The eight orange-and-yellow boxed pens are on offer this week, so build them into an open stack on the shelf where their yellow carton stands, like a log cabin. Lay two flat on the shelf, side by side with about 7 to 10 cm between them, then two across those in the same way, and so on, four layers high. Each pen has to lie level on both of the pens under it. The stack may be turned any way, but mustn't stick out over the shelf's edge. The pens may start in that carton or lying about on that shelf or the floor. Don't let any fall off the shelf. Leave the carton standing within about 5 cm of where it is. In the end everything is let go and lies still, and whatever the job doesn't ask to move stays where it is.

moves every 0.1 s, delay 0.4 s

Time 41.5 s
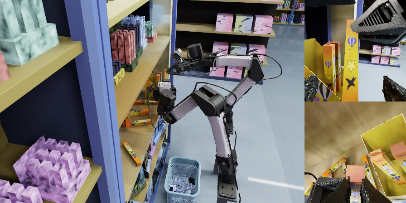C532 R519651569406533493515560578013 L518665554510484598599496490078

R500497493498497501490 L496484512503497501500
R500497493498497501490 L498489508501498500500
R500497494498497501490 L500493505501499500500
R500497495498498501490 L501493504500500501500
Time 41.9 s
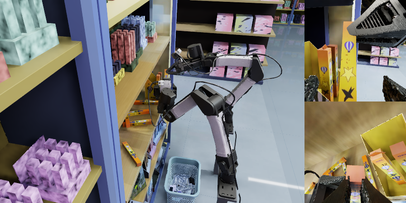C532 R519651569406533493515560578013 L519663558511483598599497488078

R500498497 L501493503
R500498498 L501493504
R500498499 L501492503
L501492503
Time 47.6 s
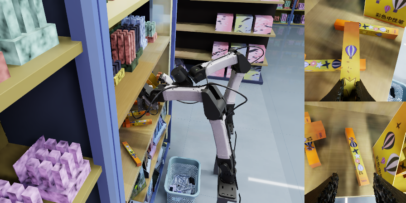C532 R509675550424557531528486595046 L489682525482564575598504520012

R499519510504502495500 L501528492496498495490
R501518509504501495500 L501525492497498495490
R502517507504501495500 L499520493497498496490
R502518507504501494500 L499518494498498496490
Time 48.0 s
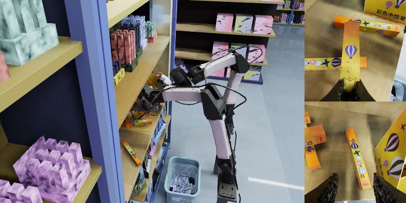C532 R507677550423556531528485595046 L490684524483565574598504519012

R502517507504501494500 L499518493498498496490
R502517507504501494500 L499518494498498496490
R503517507504501494500 L499518494498498496490
R503517507504501494500 L499519493498498496490
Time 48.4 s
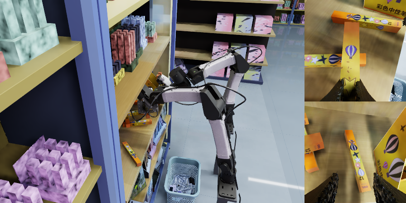C532 R507677551423556532528485595046 L490686524483566573598504519012

R502517507503501494500 L500519493498498496490
R502517507503501494500 L500519493497498496490
R503517507503501494500 L500518493497498496490
R503517506504501494500 L500517493498498496490
R503517506504502494500 L500517494498499496490
R503517506504502494500 L500517494498499496490
R503517507504502494500 L500517494498499496490
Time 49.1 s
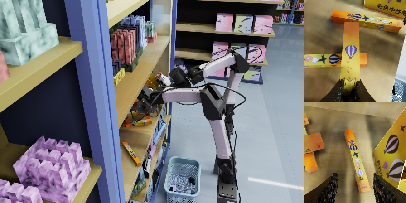C532 R507677551423556531528485595046 L490686524483566573598504519012

R503517507504502494500 L500517494498499496490
R503517506504502494500 L500517494498499496490
R503517506504502494500 L500516494498499496490
R503517507504502494500 L500511495499499497490
R503516507504502495500 L500505497
R503516507504502495500
R503516506504502495500
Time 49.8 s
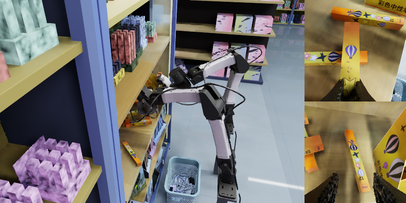C532 R507677551423556531528485595046 L490689523484567572598503520012

R503517506504501494500
R503517507504502494500
R503517507504502494500
R503517507504502494500
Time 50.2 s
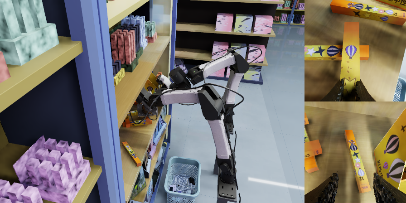C532 R507677551423556531528485595046 L490691522484568572598501520012

R503517506504502494500 L501498501
R503517506504502494500 L501498501
R504515507503501495500 L501498501
R504512507503501496500 L501498501
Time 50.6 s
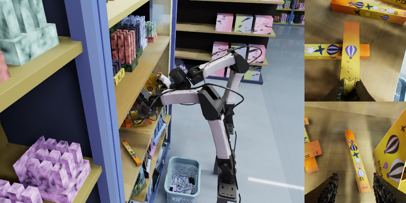C532 R507677551423556531528485595046 L490691522484568572598501521012

R504511507503501496500 L501498501
R503509506503501496500 L501498501
R503509506503501497500 L501498501
R503509506503502497500 L501498501
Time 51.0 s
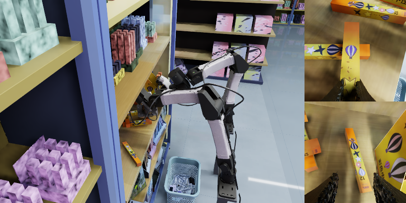C532 R506679551424557532528484595046 L490691522484568572598501521012

R493519511506506490500 L501503501
R483528516509510484500 L501509501
R485526516509510485500 L501509500
R485523521503504488500 L500505501
R484519525498498491500
R484513521497497494500
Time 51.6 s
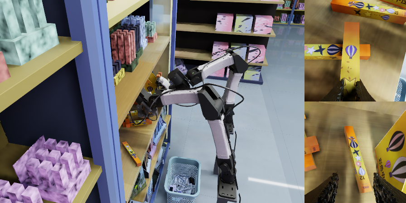C532 R503682551427559535528480594046 L490692522484568572598501521012

R486517511497494494500
R487519502497493496500
R487520500498494497500 L500500501500500500540
R488521503499496497500 L501499501500500499540
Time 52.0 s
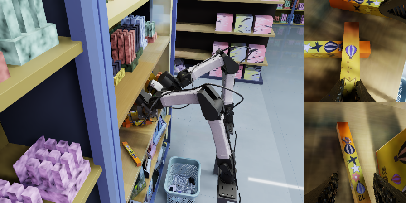C532 R497688559434565538530477593046 L490694522484568572598501521012

R493517503500498498500 L502485497500500501531
R498514501 L504470494501500502505
R502516501501499497500 L505459492502500503500
R504517502501499496461 L507450487502500504500
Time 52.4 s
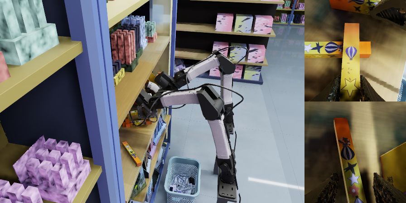C532 R494692559434568532525479595046 L490693522484568572598501521038

R504517502501499496461 L508444483502500504500
R505500503501499496483 L509444474505501502500
R507485504501500496495 L510448467507502499500
R508477503501500496495 L511464459508502496500
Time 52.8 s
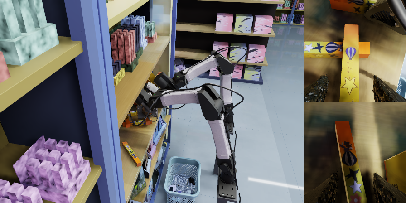C532 R493693559432567531524481595036 L490691521484568572598500521055

R507471503501500497500 L512475456507502494500
R508469504 L514481456507503494500
R509476504 L516484471505504495500
R508477496502498501490 L518486471505503497500
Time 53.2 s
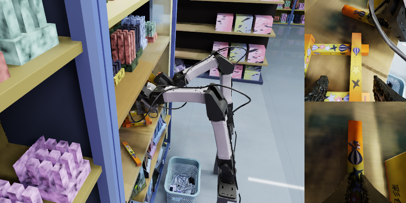C532 R492692559433567531524480595013 L488679512483564575597499523055

R506477490502496504490 L518487468504501497500
R504474483503494507490 L518488461504500497500
R503478486503495506490 L517488469503499497500
R499480478502493507490 L517490470502499498500
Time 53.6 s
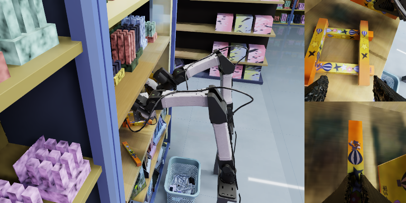C532 R492686558432567530524481595012 L487678500485561578597493524055

R496481472501491508504 L518492469501498498500
R495480464500488510500 L518493462500497498500
R488484462498486508490 L513495455498495499500
R482488464497485505490 L512497456496495499500
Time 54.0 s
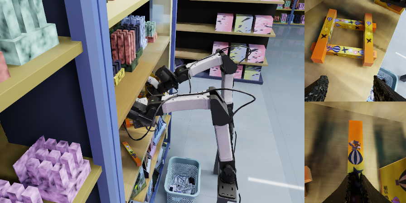C532 R492681554428563528520481596012 L487678488483559579596491528055

R476492465496485502490 L512499459495495499500
R476494471497488501490 L513498471495497498500
R478502475496488498490 L509500470495497499500
R481507481495488494490 L505502467494496499500
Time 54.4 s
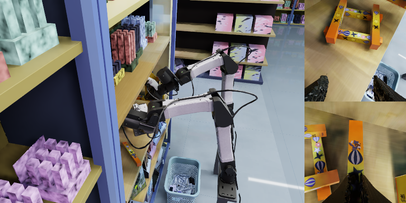C532 R490678544421559518511483598012 L487678475478559577594491534055

R480509484494487492490 L500504459494494499500
R486510488496489492490 L500504466494495498500
R492515494496490489490 L499505468494496499500
R496518495496490488490 L499507470494496498500
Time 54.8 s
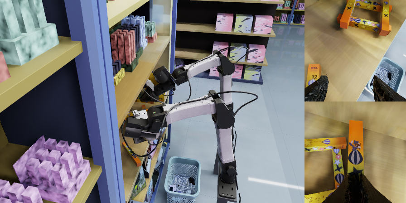C532 R483676537419558507500488599012 L486680465472561574592494539055

R496517494496490488490 L500507469494495498500
R500517496497491489490 L501505475495496498500
R502520496498493490490 L501504480496498498500
R504522498499495492490 L500503484496499498500
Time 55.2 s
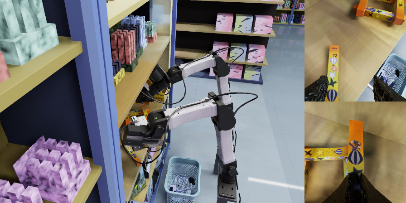C532 R476677533422562494489495599012 L484681452465563569589499546055

R503523499500496493490 L500503484497499498500
R502522500500497494490 L502503485497499497500
R502523501500497494490 L503503488498500497500
R502519502500498495490 L504502493498500496500
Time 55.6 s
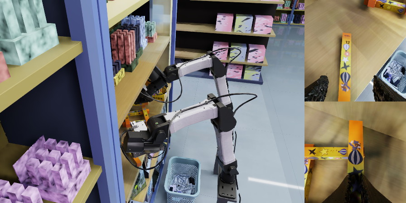C532 R475679532425565488483499599012 L482682445461565566587502550055

R502515502501499496490 L506502496499501495500
R502511501501499497490 L507502498499501495500
R502509501 L507502498499500495500
R502509501 L508502499499500495500
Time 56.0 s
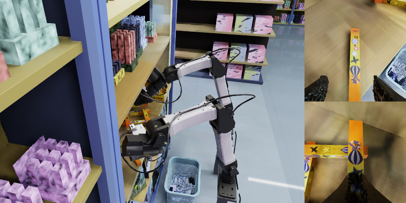C532 R475680531426566485481501598012 L481682441459565564586504551055

R501509501 L508502499499500495500
R501509501 L508502499499500495500
R501509501 L508502499499500495500
R502509501 L508502499499500495500
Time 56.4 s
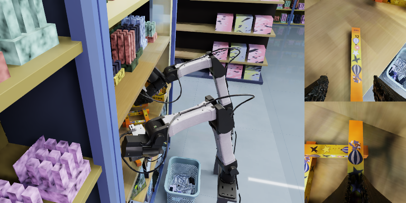C532 R475680531427566485481501598012 L480682441459565564586505550055

R501509501 L508502499499500495500
R501509501 L507501499500500495500
R501509501 L505501499500500497500
R501509501 L503501499
R502509501 L502502499
R502508501 L501502499
R502507501 L501502499
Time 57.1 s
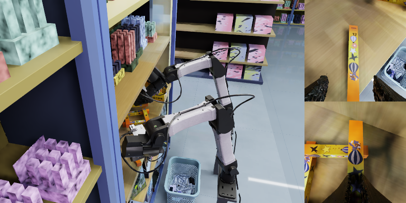C532 R475680531427566485481501598012 L482682441461566564587503550055

R502506501
R502506501
R502506501
R502506502
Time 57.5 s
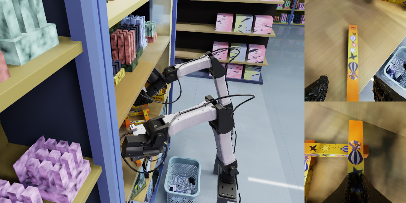C532 R475681531427567485480500598012 L482682440461567564587503550055

R502505501
R501504501
R501503501
R501502501
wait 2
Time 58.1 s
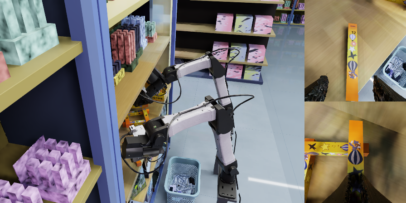C532 R475682531428568485480500598012 L482683440462567564587501550055

hold
R501509502500502498490 L495507512499499501500
R501517502501503497490 L491514523499498503500
R501516502501503497490 L488523527500498503500
R502514501501502498490 L485522529499498505500
R502508501 L482515521499497507500
R501505501 L482515515499496506500
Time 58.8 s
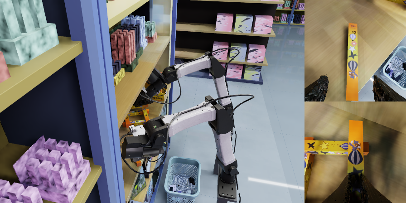C532 R475683531429568485480500598012 L482686441462567564586500551055

R501503501500502500540 L485513512500497505500
R501502501500502500540 L488514511500498503500
R504487501500502502531 L491512509
R508473502500502503505 L494512507
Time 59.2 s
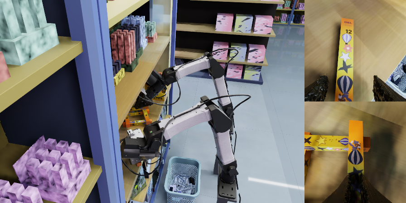C532 R476685531430570485480500598012 L479695449463568563586499551055

R512459503499502505500 L497512506
R515450504499502506500 L499510506500499500460
R517441504499502508500 L499509506500499500460
R515445504499504514500 L500494506500500501472
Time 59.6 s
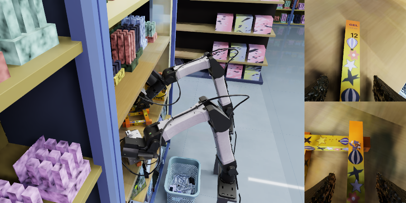C532 R476686531430570486480501598056 L476697450460567563585501552055

R515457504498505518500 L502479507500500502491
R512472504499505517500 L502474507500500502495
R515471506498506522500 L502460507500499504495
R518460507497507528500 L503450508500499505495
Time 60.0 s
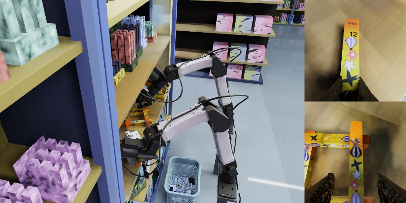C532 R480678532429569485480500598056 L476698450459567562585502553013

R527450513497508531482 L503451512501494507490
R527438516497508533482 L502455517501489510490
R522439516497508532491 L502464518502487510490
R524448520497508528500 L499469520503484511490
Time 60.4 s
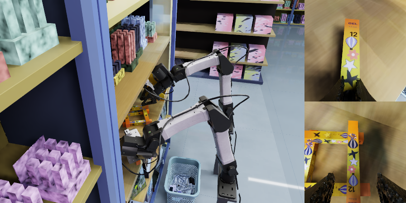C532 R486679534424564487483499598056 L476694449460567562585501553013

R528456523498508526500 L495470520503482512490
R532460527499508524500 L494468521503481513490
R534461529499508524500 L494462524504479514490
R535461529499506524500 L494459524505477515490
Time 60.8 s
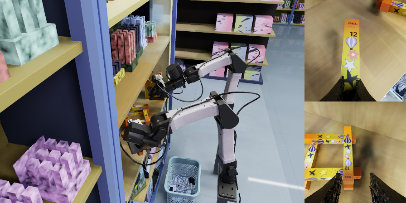C532 R497671539411544491488496599038 L477684454451565558579504561013

R533466525500505522500 L495462522505478514490
R532471526500505520500 L496464521506477514490
R532474526501504519500 L497466520506476513490
R532478527501505518500 L499468520507476513490
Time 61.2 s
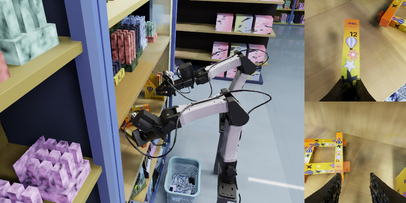C532 R507668546406532495493496600038 L479681461441563551569506572013

R531481528501506518500 L500468519508475513490
R529484528502506517500 L500468517508474513490
R527486529502506516500 L500469516508474513490
R515487528502509515500 L499474521508471510490
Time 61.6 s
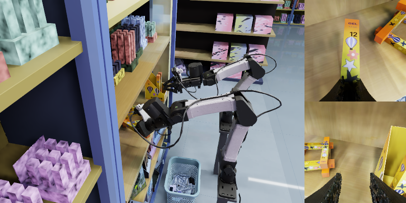C532 R518666558402519504503495600038 L481677471430559540555507584013

R504487526503511514500 L498479525508468508490
R499485517503509512500 L496480517508473508490
R492480512503506511500 L490483518508472506490
R488472510503505512500 L489488520508470504490
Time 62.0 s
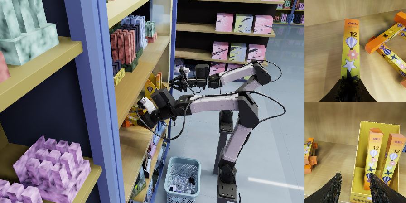C532 R525667568402512513512495599038 L483675480424558530541507591013

R488471509502504511500 L490487518507473505490
R493471506502503511500 L493494524506475503490
R499471502502502511500 L492498519505474501490
R501476501501501509500 L490498518505476501490
